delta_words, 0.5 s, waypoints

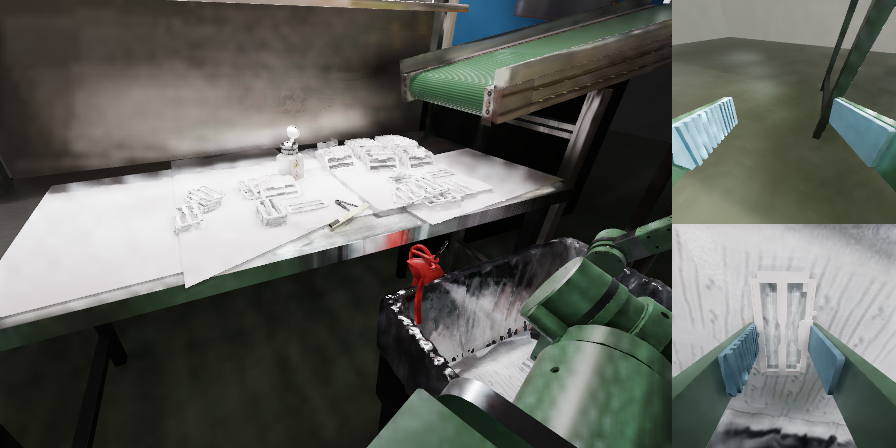R 440 600 421, -1 100 0, 81 0 59, 43. L -561 633 -43, -65 35 68, 72 -3 70, 86. Base. Head -44 30. Camera 329, 0 50 86, 100 0 0

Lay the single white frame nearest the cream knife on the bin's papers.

R down 6 tipaway 0 close 14 L right 0 tipaway 0 B500500500 E500500
